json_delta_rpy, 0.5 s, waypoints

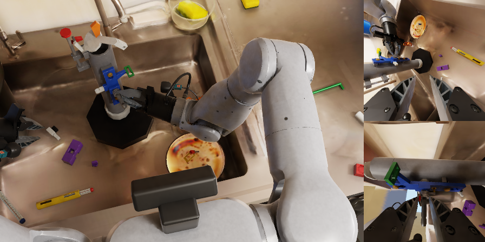R 456 75 240, 48 88 1, 3 -1 -100, 19. L 368 280 290, 28 -54 -79, -52 61 -60, 29. Camera -71 19 1115, 43 -9 -90, -21 -98 0

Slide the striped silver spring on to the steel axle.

{"right": {"position": {"x": 3.1, "y": 1.5, "z": -0.2}, "rotation": {"roll": 0.1, "pitch": 0.1, "yaw": 0.2}, "grip": 0.00}, "left": {"position": {"x": 0.0, "y": -0.1, "z": 0.0}}}
